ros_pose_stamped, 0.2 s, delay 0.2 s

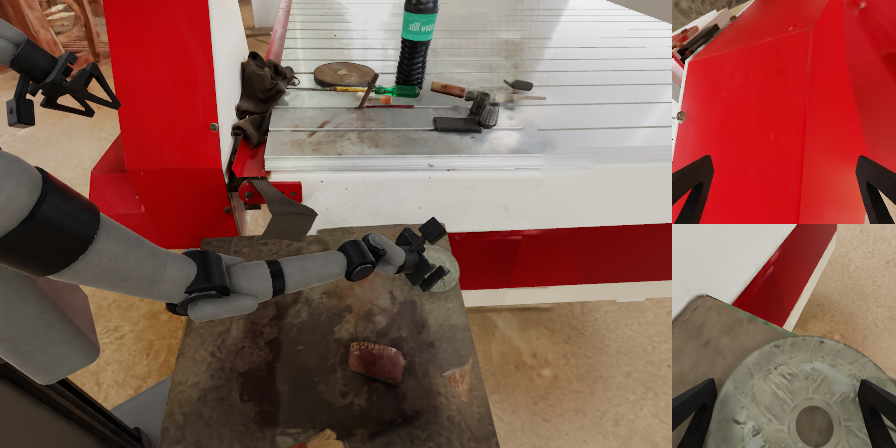R 695 -228 -12, 90 -8 -44, -13 -99 -10, 90. L 193 242 298, 56 -2 -83, -50 79 -36, 89. Camera 194 -525 599, 43 58 -69, 82 -57 2
right_pose: {position: {x: 0.6952, y: -0.2278, z: -0.0117}, orientation: {x: -0.843, y: 0.085, z: -0.531, w: 0.008}}
right_gripper: {position: 0.0896}
left_pose: {position: {x: 0.1926, y: 0.2419, z: 0.2979}, orientation: {x: -0.309, y: 0.905, z: -0.106, w: 0.272}}
left_gripper: {position: 0.0891}

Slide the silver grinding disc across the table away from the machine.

right_pose: {position: {x: 0.6743, y: -0.2399, z: -0.0249}, orientation: {x: -0.849, y: 0.083, z: -0.522, w: 0.009}}
right_gripper: {position: 0.0899}
